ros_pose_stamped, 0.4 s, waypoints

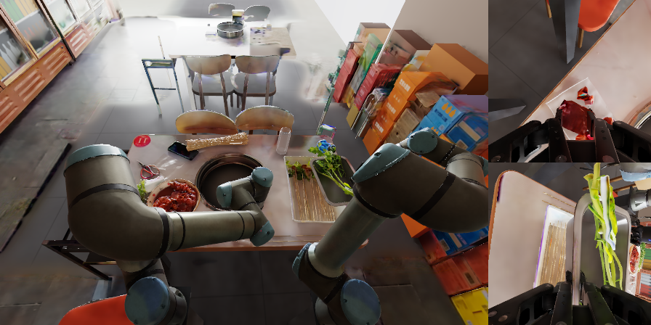R 464 -442 244, -10 67 -74, -11 73 68, 11. L 296 23 117, -16 17 -97, 74 68 0, 37. Camera -119 43 1036, 65 -1 -76, 0 -100 2
right_pose: {position: {x: 0.4640, y: -0.4420, z: 0.2445}, orientation: {x: 0.070, y: -0.929, z: -0.361, w: 0.029}}
right_gripper: {position: 0.0113}
left_pose: {position: {x: 0.2957, y: 0.0228, z: 0.1168}, orientation: {x: -0.399, y: -0.909, z: -0.047, w: 0.109}}
left_gripper: {position: 0.0366}

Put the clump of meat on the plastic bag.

right_pose: {position: {x: 0.4640, y: -0.4421, z: 0.2444}, orientation: {x: 0.070, y: -0.930, z: -0.361, w: 0.029}}
right_gripper: {position: 0.0000}
left_pose: {position: {x: 0.2959, y: 0.0224, z: 0.0942}, orientation: {x: -0.400, y: -0.908, z: -0.048, w: 0.112}}
left_gripper: {position: 0.0000}
